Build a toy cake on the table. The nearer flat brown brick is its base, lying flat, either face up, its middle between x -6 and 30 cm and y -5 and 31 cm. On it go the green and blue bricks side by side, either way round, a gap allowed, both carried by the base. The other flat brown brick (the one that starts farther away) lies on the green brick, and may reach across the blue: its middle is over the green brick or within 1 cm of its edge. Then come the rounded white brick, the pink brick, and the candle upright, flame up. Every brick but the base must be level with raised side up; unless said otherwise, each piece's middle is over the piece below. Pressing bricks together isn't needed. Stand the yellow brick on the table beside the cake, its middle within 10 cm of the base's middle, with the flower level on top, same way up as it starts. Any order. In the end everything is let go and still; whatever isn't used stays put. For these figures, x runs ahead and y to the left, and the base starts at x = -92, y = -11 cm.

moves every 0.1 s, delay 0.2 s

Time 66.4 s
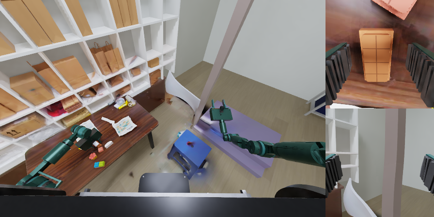C550 R614660409500467594600500500080e612628297 L361719334492600506448501415053e360634261 E500550

L501501500500500500474
L500500500500500500483
L500500500500500500494
L500500500500500500495
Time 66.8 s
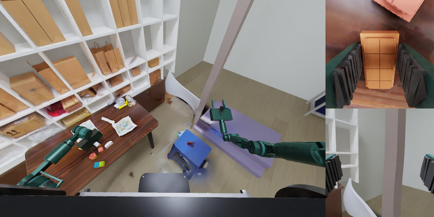C550 R614660409500467594600500500080e612628297 L361720334492600506448501415032e361634261 E500550

L500501500500500500495
L500501500500500500495
L500482500500500500505
L500464500
L506467490500492500500
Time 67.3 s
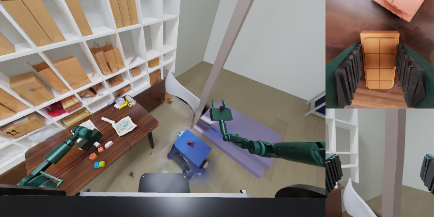C550 R614660409500467594600500500080e612628297 L362717334492600506447501415032e361634260 E500550

L512475478499483500500
L515478472499481500500
L516478473499482500500
L509488484499490500500
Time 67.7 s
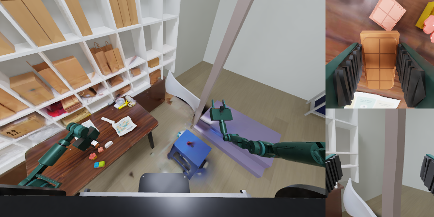C550 R614660409500467594600500500080e612628297 L366704327491600504466501406032e361635257 E500550

L502498496
hold
hold
L502502497500499500500e501501497
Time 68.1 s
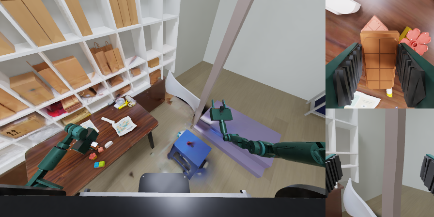C550 R614660409500467594600500500080e612628297 L369701323491600502474500403032e364636253 E500550

L506505490500495501500e502502491
L511508480500490501500e504502483
L516511471500487500500e506502476
L519511466500485500500e507502473
L521511463500484500500e507501471
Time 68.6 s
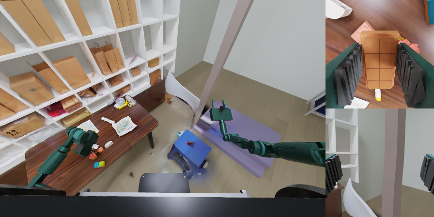C550 R614660409500467594600500500080e612628297 L372704315490599501489500401032e366637247 E500550

L520509465500484500500e507500472
L519507468500485500500e507499475
L515505474500489500500e505499480
L509503485500494500500e503499488
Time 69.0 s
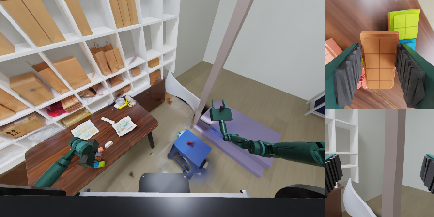C550 R614660409500467594600500500080e612628297 L381707301490599499513500401032e368637237 E500550

L503501494e501500496
hold
hold
hold
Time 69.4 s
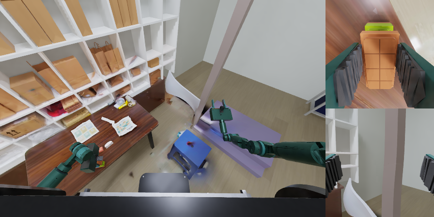C550 R614660409500467594600500500080e612628297 L383708297490599498519500402032e369636233 E500550

hold
L500503500
L500504500
L500504500
L500505500
L500505499500500499500
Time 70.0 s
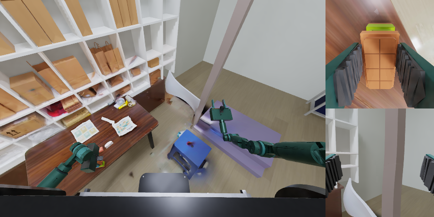C550 R614660409500467594600500500080e612628297 L383709297490600499519501402032e369636232 E500550

L500505499
L500505500
L500504500
hold
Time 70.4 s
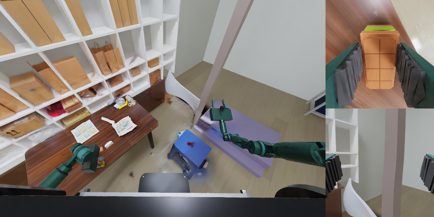C550 R614660409500467594600500500080e612628297 L383711297491600499518501402032e369636232 E500550

hold
hold
hold
L499501500
L498501500
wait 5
L499501500
hold
hold
hold
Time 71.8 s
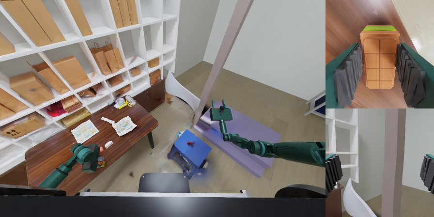C550 R614660409500467594600500500080e612628297 L383711297491600499518500402032e369636232 E500550

hold
L499500500
L498500500
hold
hold
hold
hold
L501500500
L502499500
hold
hold
hold
hold
L500500500
L499500500
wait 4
L500500500500500500517
L500500500500500500517
L500500500500500500510
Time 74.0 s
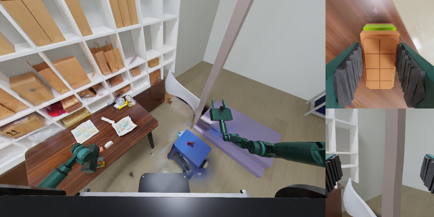C550 R614660409500467594600500500080e612628297 L383711297491600499518500402038e369636232 E500550

hold
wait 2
L500486500
L500471500
L490469504501492498500
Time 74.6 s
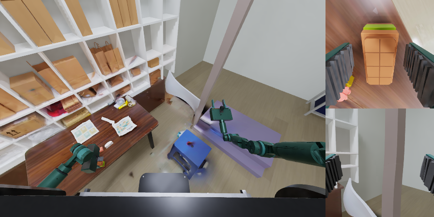C550 R614660409500467594600500500080e612628297 L383709297491600499518500402049e368636232 E500550

L479471509502484497500
L486484507501489499500
L497496502
hold
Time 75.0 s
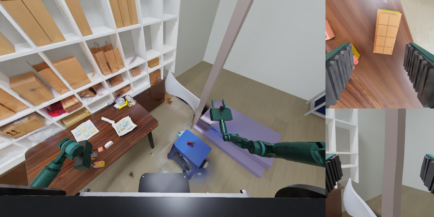C550 R614660409500467594600500500080e612628297 L377697299493600499532502405049e367636233 E500550

hold
hold
L504505498500503499500
L507510497500505499500
L508512496500505499500
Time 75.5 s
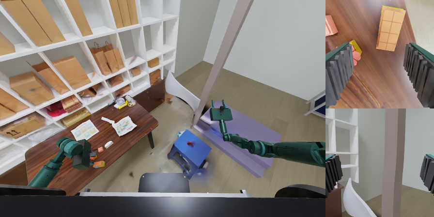C550 R614660409500467594600500500080e612628297 L377697299494600500531502405049e367636233 E500550

L508511496500505499500
L504506498
L504506498500503499500
L505508498500504499500
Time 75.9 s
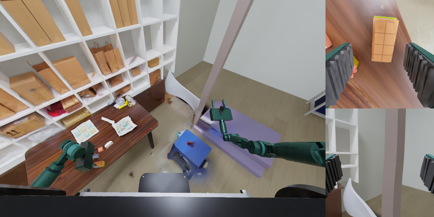C550 R614660409500467594600500500080e612628297 L381701298495600499525501403049e367636232 E500550

L505508498500504500500
L505507498500504499500
L504506498500504499500
L503504499
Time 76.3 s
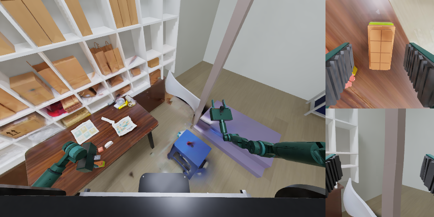C550 R614660409500467594600500500080e612628297 L383704297496600500519501402049e367635231 E500550

L502505499
L500506500
L500506500
L500505500
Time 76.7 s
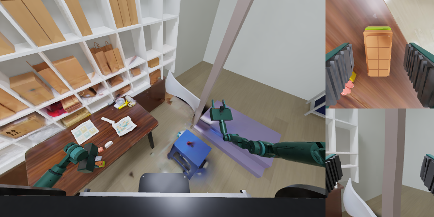C550 R614660409500467594600500500080e612628297 L383707297497600500517501402049e367635230 E500550

L500505500
L500505500
L500504500
L500504500
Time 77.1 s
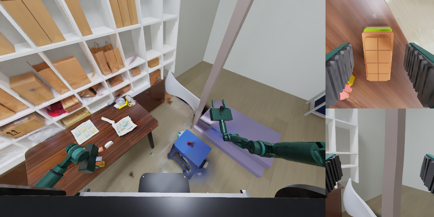C550 R614660409500467594600500500080e612628297 L383709297497600500517501402049e367635230 E500550

L500505500
L500505500
L500505500
L500505500
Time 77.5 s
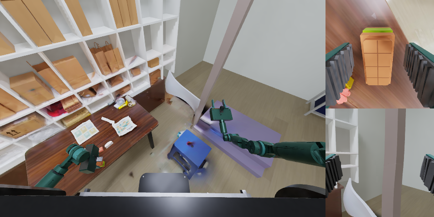C550 R614660409500467594600500500080e612628297 L383710297497600500517501402049e367635230 E500550

L500504500
L500503500
hold
hold
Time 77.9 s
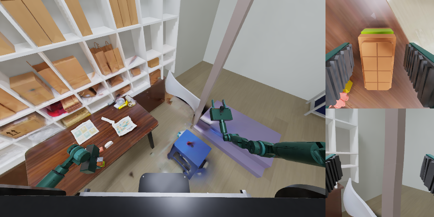C550 R614660409500467594600500500080e612628297 L383712297497600500517501402049e368635230 E500550

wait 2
L500500502500500500494
L500500503500500500494
L500501502500500500481
L500501501500500500483
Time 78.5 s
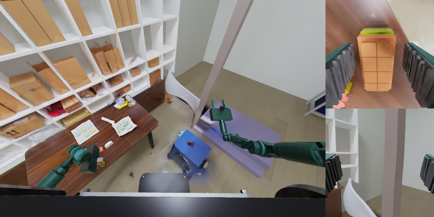C550 R614660409500467594600500500080e612628297 L383712297497600500517501402044e368635230 E500550

L500500500500500500491
L500500500500500500495
L500501500500500500495
L500501500500500500495
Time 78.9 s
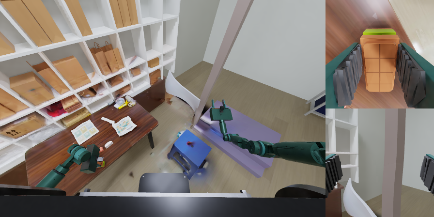C550 R614660409500467594600500500080e612628297 L383712297496600500517501402032e368636230 E500550

L501499499500500500505
L501498499
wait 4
L500501501
L500502502
L500502501
hold
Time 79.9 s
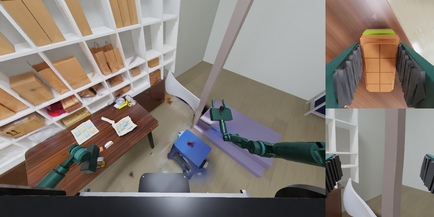C550 R614660409500467594600500500080e612628297 L384712297496600500517500401032e368636230 E500550

hold
hold
L500500501500500500517
L500500501500500500517
L500501500500500500510
